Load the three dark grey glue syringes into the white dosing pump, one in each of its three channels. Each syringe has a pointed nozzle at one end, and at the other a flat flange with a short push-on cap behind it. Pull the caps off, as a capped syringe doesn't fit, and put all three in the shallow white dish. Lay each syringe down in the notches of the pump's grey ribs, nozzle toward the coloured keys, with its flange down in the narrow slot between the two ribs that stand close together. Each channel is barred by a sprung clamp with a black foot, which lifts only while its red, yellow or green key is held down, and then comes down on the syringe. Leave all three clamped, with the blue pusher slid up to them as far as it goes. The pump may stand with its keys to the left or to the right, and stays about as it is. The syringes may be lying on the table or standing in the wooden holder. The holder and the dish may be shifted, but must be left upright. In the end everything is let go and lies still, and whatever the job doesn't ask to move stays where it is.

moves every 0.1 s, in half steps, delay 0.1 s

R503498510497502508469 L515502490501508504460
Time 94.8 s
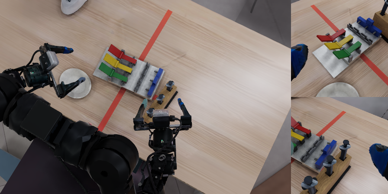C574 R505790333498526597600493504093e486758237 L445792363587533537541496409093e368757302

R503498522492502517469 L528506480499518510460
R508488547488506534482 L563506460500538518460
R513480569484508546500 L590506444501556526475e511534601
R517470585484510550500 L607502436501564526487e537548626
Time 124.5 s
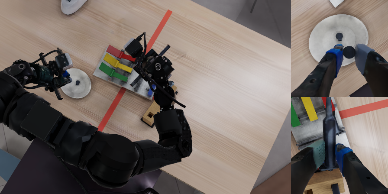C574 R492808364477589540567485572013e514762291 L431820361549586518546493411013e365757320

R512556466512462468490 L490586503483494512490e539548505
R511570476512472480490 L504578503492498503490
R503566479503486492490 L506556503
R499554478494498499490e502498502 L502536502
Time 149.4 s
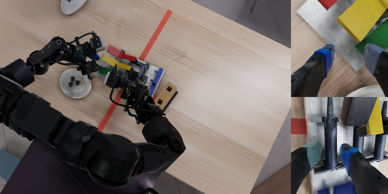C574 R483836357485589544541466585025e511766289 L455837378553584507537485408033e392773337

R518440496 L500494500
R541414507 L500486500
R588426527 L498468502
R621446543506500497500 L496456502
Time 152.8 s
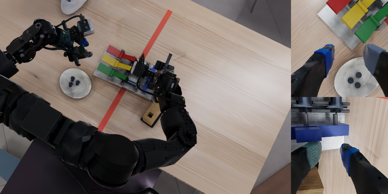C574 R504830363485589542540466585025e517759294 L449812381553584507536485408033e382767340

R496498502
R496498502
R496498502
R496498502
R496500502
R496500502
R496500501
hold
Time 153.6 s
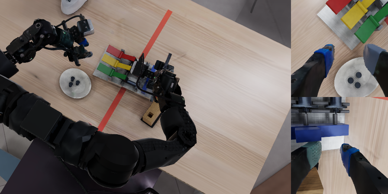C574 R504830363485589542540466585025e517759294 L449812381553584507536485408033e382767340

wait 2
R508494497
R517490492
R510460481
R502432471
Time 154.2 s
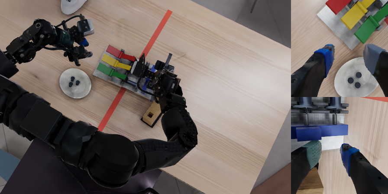C574 R503828363483589543541466585025e518758292 L449812381553584507536485408033e382767340

R502422467499500494500
R507426463497502490500
R520460471497502490500
R522490485497500492500e513482490
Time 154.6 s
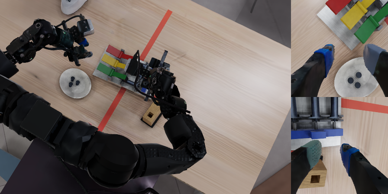C574 R499814360481588544541466585025e522755287 L449812381553584507536485408033e382767340

R527508488495504491500e508488499
R525504493497504490500
R528504494497504492500
R527506492497502492500
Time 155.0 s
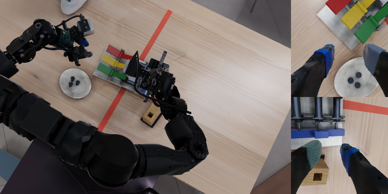C574 R498812358481588544540467585025e523753286 L449812381553584507536485408033e382767340

R518504496497502494500
R512504496
R504502498
hold
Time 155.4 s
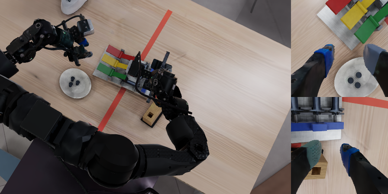C574 R501812358483589543540466585025e523753285 L449812381553584507536485408033e382767340

hold
hold
hold
hold
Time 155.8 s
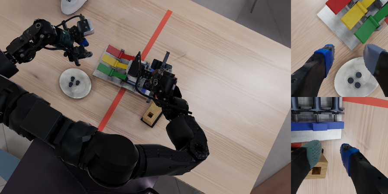C574 R501812358484589543540466585025e524753285 L449812381553584507536485408033e382767340

hold
hold
hold
hold
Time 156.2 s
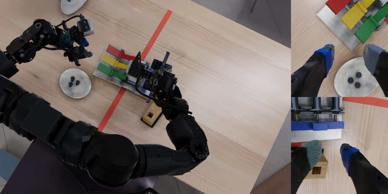C574 R501812358484589543540466585025e524753285 L449812381553584507536485408033e382767340

hold
hold
hold
hold
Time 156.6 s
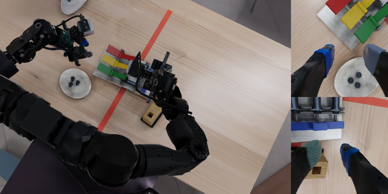C574 R501812358484589543540466585025e524753285 L449812381553584507536485408033e382767340

done
